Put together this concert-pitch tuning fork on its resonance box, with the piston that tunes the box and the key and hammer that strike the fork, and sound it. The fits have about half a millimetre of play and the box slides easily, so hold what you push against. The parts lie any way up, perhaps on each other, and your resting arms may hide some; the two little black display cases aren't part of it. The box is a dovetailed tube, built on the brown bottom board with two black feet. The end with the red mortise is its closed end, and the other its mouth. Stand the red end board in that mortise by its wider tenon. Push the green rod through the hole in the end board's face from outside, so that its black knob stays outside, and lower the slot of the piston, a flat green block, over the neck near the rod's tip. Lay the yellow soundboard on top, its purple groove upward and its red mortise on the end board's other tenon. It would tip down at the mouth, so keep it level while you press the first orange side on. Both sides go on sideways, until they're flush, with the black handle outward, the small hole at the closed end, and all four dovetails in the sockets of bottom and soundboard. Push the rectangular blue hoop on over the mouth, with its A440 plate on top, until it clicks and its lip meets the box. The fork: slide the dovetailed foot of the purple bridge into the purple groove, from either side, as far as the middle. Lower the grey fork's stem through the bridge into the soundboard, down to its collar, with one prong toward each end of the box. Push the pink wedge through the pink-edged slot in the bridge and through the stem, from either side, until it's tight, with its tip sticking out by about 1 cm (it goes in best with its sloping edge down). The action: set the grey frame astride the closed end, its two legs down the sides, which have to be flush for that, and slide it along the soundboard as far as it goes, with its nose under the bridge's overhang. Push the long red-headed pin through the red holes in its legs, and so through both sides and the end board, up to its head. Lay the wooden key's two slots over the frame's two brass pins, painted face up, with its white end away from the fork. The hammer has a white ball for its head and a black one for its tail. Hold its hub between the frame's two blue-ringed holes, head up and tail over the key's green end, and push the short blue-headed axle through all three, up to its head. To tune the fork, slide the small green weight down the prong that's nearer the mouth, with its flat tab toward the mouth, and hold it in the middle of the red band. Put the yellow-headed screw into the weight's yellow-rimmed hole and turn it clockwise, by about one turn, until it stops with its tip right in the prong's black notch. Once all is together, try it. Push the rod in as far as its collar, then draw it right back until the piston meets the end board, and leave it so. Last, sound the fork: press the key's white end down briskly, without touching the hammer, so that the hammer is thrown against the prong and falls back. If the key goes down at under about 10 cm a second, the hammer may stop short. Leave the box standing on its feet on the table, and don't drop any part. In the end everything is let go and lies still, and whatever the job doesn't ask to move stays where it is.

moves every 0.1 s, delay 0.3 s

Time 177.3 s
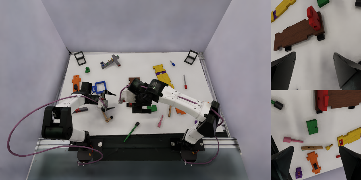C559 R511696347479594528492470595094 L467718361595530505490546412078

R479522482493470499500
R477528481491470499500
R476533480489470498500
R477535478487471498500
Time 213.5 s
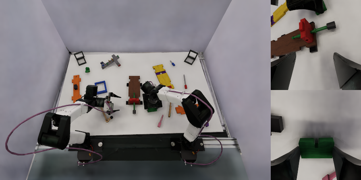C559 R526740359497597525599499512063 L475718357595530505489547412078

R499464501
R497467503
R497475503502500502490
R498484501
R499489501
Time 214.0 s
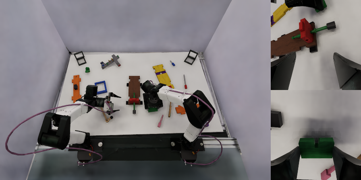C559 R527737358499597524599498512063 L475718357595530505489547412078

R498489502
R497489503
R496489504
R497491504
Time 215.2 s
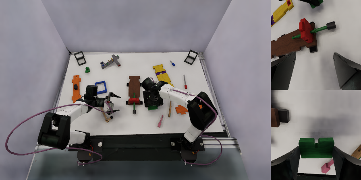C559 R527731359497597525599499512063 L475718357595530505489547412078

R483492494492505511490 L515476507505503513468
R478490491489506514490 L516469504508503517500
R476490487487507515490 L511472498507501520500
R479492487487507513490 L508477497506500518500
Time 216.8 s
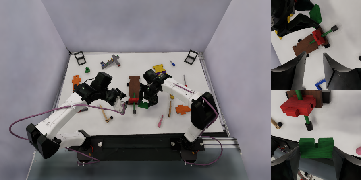C559 R510716355463593504592538489063 L485686347573568505454555430036

R474467485475507518490 L497483480521504520500
R475465484474507519490 L509496487523501517500
R477464484473506518490 L519502494523498513500
R482473486477505514490 L517502503519495508500
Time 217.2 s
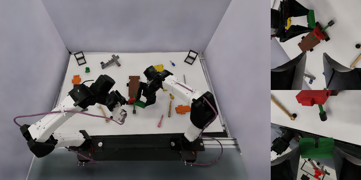C559 R505708353451587496585547478063 L484678338564577509440556443036

R487483489482503510490 L519507512515493503500
R491493490487501506490 L517510517512492500500
R493498492489500504490 L516511515510493499500
R494499494491500503490 L516510514508495498500
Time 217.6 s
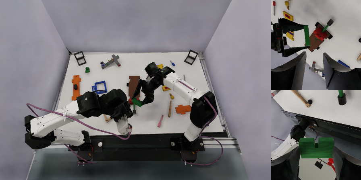C559 R501699351438578487576555466063 L490680330554583516428555458036

R494500494492500503490 L514506514507496497500
R495500496493500503490 L512505515506496497500
R496499497496500502490 L510504514505496497500
R498499498498500502490 L508503515505496498500
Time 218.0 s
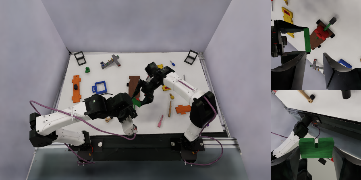C559 R500698350437575483575554462063 L493685333552583522428556459036

L505501517504497498500
L503500518504497498500
L502500519505497498500
L503501514504499498500
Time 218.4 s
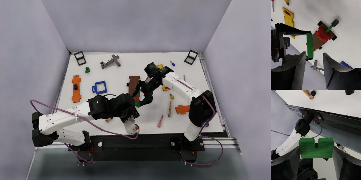C559 R498698349435573479573554459063 L495687334552582523429557459036

L504500510504500499500
L504499507503500499500
L504498506503499499500
L503498506503499499500
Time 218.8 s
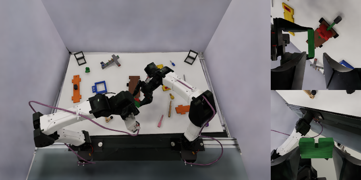C559 R498698349435573479573554459063 L495688338552581526430558458036

L503497506503499498500
L503497505503499499500
L501498505
L500500504
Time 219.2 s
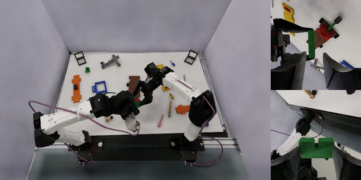C559 R498698349434573479573554459063 L496688339553581526430558459036

L499500503
L499500502
hold
hold
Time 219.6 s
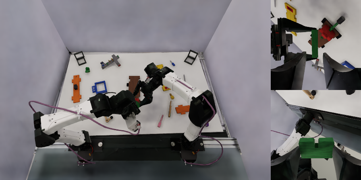C559 R498698349434573479573554459063 L497687339553580527431560459036

hold
hold
hold
L503509502500501499500
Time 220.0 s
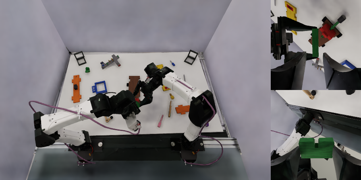C559 R498698349434573479573554459063 L496687340553580528431560459036

L507515504
L507515505
L511511505
L513507505501501496500
L512508505501501497500
L510508504500501497500
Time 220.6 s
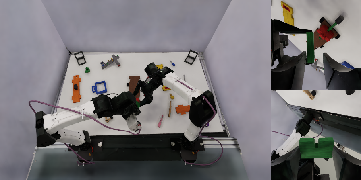C559 R498698349435573480573554459063 L497692341551581528430559459036

L510506504
L509505503
L508503501
L507504500
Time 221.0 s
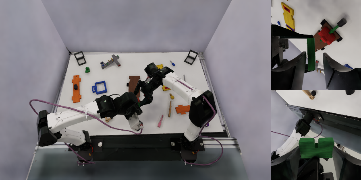C559 R498698349435573480573554459063 L499695342552580529431560460036

L507505500
L506504500
L505503499
L504501499
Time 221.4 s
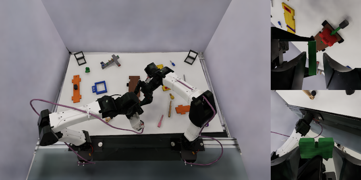C559 R498698349435573480573554459063 L501697343553580529431560460036

L504500499
L503500498
L503500498
L502500498
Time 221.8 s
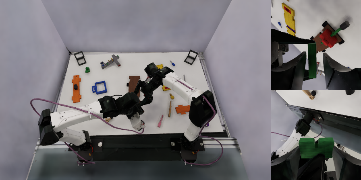C559 R498698349435573480573554459063 L501697344553579529431561460036

L502501498
hold
hold
hold
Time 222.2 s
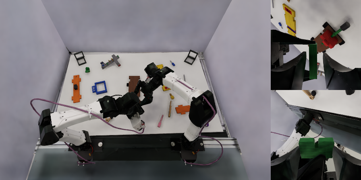C559 R498698349435573480573554459063 L502697344554579529432561460036

hold
hold
L500500500500500500463
L500499500500500500463
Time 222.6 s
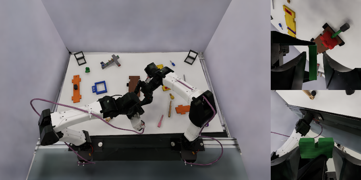C559 R498698349435573480573554459063 L502698343554579528432561460036

L500499500500500500476
L498500500500500501487
L498500499500500501487
L499500499500500501487
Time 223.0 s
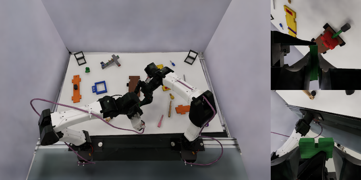C559 R498698349435573480573554459063 L503697343555579528432562460013

L499500500
L498500500
L498500500
L499500500
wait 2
R500500500499499500516
R499500500499499500516
R499500500500499500516
L501498501
L503495501
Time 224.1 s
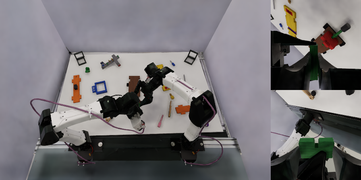C559 R499698349435573480573554459076 L502698343554580528431560460013

L503495502
L503495502
R507490502 L503495502
R515481505 L503495501
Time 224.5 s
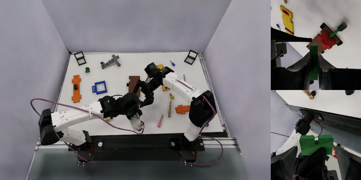C559 R499698349435573480573554459078 L501699343552581527430559460014

R523473508 L503495502
R527471508 L503495501
R520480501 L502496501
R511490495497498499500 L502497501
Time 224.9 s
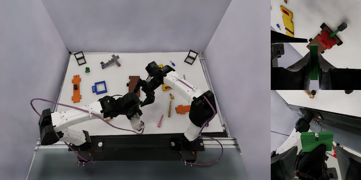C559 R501695351435573480573555460078 L501699343553581527430559460014

R504498492496498499500 L501497501
R501500494497499500500 L500498500
R500499496 L500498500
R499499498
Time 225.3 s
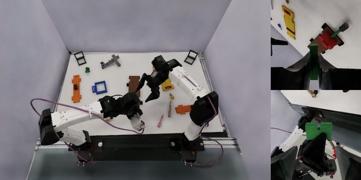C559 R507689353435574481573555460078 L502698343554580528431560460014

R499500498
hold
hold
hold
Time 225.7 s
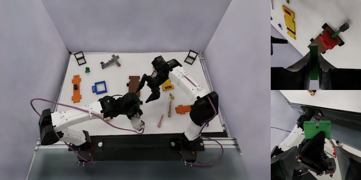C559 R507689352435573480573555460078 L502698343554580528431560460014

hold
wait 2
R510501505504504499462
R519500512509509498462
R529499517515514497472 L496497507494495498490
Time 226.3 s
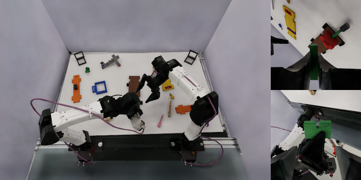C559 R507689352434573480573555460078 L502698343554579528431561460014

R536495524521518497500 L493495515487491497490
R537493527524520496500 L489492521481487495490
R537495530524521495500 L487497521477485496490
R536498531523522494500 L488507514473486497490
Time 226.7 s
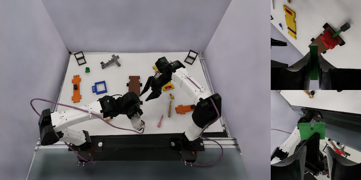C559 R512690353434574486571556457041 L502696344555579528433562459014

R537500532522522494500 L489513510471487497490
R538499531522523494500 L491515510470486495490
R538496531523523494500 L493516510470486494490
R536497527523523494500 L499520512470486493490
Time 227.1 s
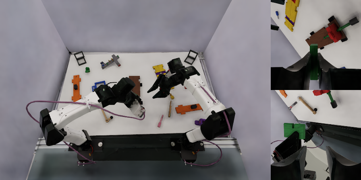C559 R522688357436576512565562457041 L499690355557578526446560441014

R534498525524523493500 L504524513470486492490
R520508514525518490500 L508530516470486491490
R508516505526514488500 L510534518470486490490
R495521498524509488500 L512532517474487490490
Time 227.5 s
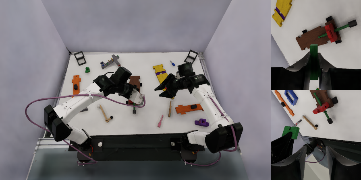C559 R534689360445574538560567457041 L497691363559578518462547420014

R486520494523504489500 L514529517477488490490
R485516497522504491500 L515526516480490490490
R491508507518506494500 L514518510484493491490
R492507504519506496500 L512520512484493491490
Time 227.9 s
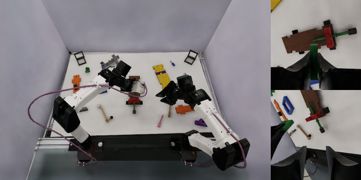C559 R533696354453573550566567465041 L497699370561579510475531408014

R492507501521506497500 L510523512483492491490
R489513493522504497500 L510527516482491490490
R488513488523502500500 L508538514483492492490
R490511491524504503500 L507544511485493492490
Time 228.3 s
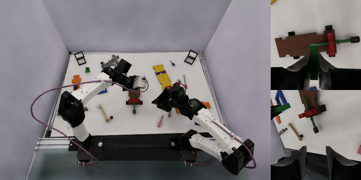C559 R528704348456570557574564478041 L500705375565575507486520403014

R493506497522506504500 L507540505487496493490
R487505501522507507500 L505533497489498495490
R481505505522507510500 L503525493490499497490
R483504508519508510500 L501519491491500498490
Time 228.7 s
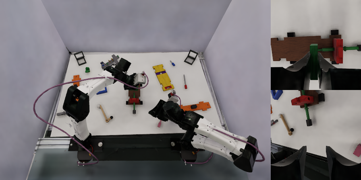C559 R524713337453564561578563495041 L501712382569573506495513401014

R477502519515509510500 L500517489491500498490
R470495532512511511500 L499518488491501499490
R470493533510511511500 L499519488491501499490
R472497531508509510500 L498517489492501500490
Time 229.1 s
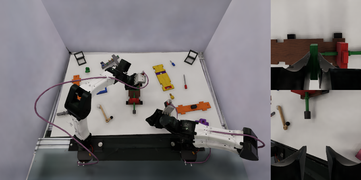C559 R520721332449555566578563508041 L503715383570571506497512401014

R475493528509508512500 L498513492494500500490
R476490528509508512500 L499506496497500500490
R479493524508507510500
R486489521508506509500
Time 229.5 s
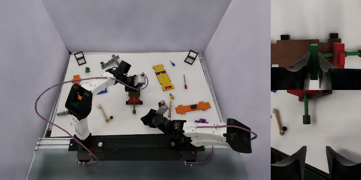C559 R512727336451554568578562507041 L503718381571571502496506400014

R488487519508506509500 L500498501
R490487517507506508500 L500499502
R491491516506506507500 L500499502
R492493515506506506500 L500499502
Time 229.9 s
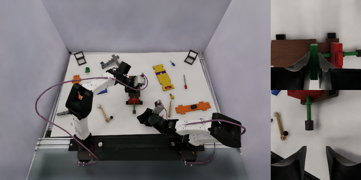C559 R507730340450552570576564507041 L502720380571570500496503400014

R492491515506506506500
R492491515506506506500
R492490514506506506500
R493488514506506506500
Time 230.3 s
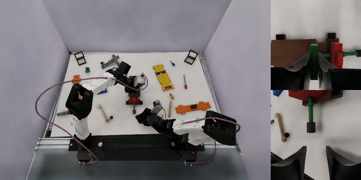C559 R505732341450550570576565507041 L502720380571570500496503400014

R494485514506506506500
R495482513506506507500
R496482513506506506500
R496483513506506506500
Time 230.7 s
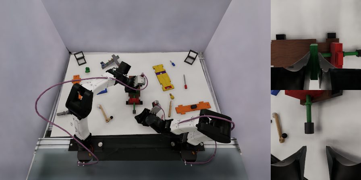C559 R504734341450551570576565507041 L502720380571570500496503400014

R496484513506506506500
R497485512506506505500
R498488510504505504500
R499492506503503502500
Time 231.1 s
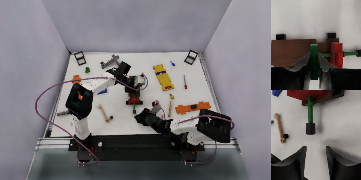C559 R503733342449549571575566508041 L502720380571570500496503400014

R499495503
R499497501
hold
hold
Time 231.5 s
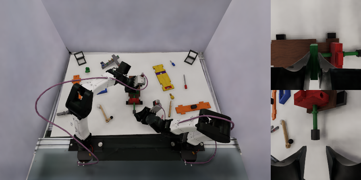C559 R503731344451544575573568507041 L502720380571570500496503400014

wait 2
R495505506
R492508511
R492509512
R491508510
R490504507499497502500
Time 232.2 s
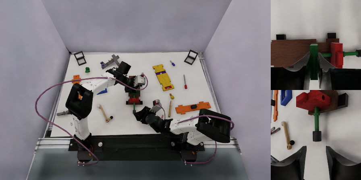C559 R502730345452543576573568507041 L502719380571570500496504400014

R488503507500497502500
R490504506499497502500
R491505505499497501500
R492504505499497501500
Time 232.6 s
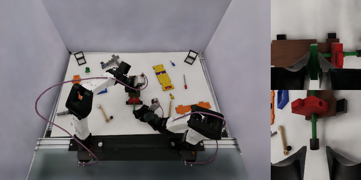C559 R501733349454544577574568506041 L503719380571570500496504400014

R492504505499497501500
R492505504499497501500
R494504502499497501500
R496503500499497501500
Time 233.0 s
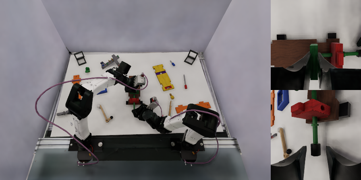C559 R499734352453544577573568506041 L502719380571570500496504400014

R497502498499497501500
R497502498
R498503498
R498503498
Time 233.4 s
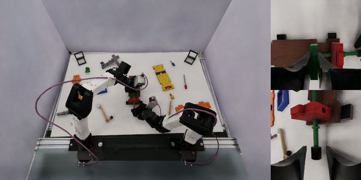C559 R498734353453543577573568506041 L502719380571571500496504400014

R499503498
R499503498
R500502499
R501502499
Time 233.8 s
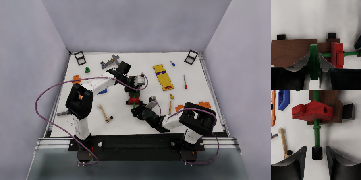C559 R497734353452543576572569507041 L502719380571571500496504400014

hold
hold
hold
R502501500500500499460
